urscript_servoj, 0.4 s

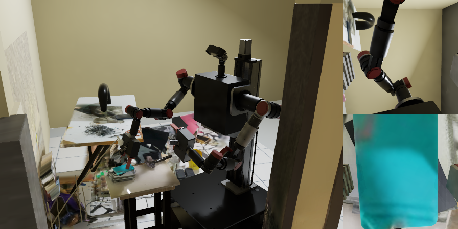R joints 158 -115 -80 -38 -24 88 14, 627 -107 67, 33 0 -94, -1 -100 0, 70. L joints -109 -108 77 -102 -88 99 -29, 451 106 298, 1 -97 26, 0 26 97, 70. Torso joints 354. Base. Head -12 53. Camera 1206 1291 904, -50 -79 -34, -84 54 0
servoj([2.7563, -1.9999, -1.3917, -0.6692, -0.4194, 1.5277, 0.2395]) # right
rq_move(0) # right
servoj([-1.8943, -1.8768, 1.3381, -1.7824, -1.5423, 1.7206, -0.5104]) # left
rq_move(0) # left
set_torso([0.354])
set_base([0.000, 0.000, 0.0000])
set_head([-0.2011, 0.9176])

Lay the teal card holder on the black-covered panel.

servoj([2.8661, -2.0146, -1.3719, -0.7101, -0.4195, 1.6536, 0.2257]) # right
set_base([0.000, 0.000, 0.0001])
set_head([-0.1988, 0.9171])
